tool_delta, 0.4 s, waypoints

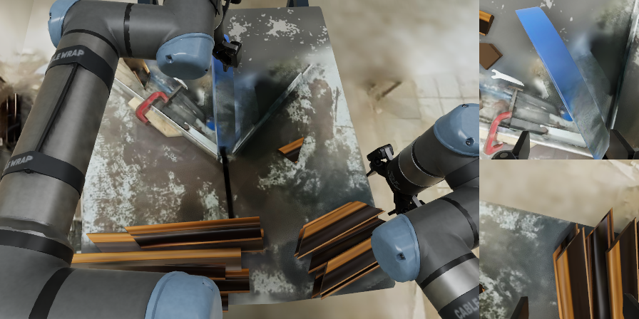R 335 746 222, 0 100 0, 37 0 -93, 87. L -31 683 499, 6 99 15, 92 0 -39, 77. Camera 939, 5 93 37, 100 -5 0

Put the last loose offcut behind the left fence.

R500500500500500500499 L450648539490510546499
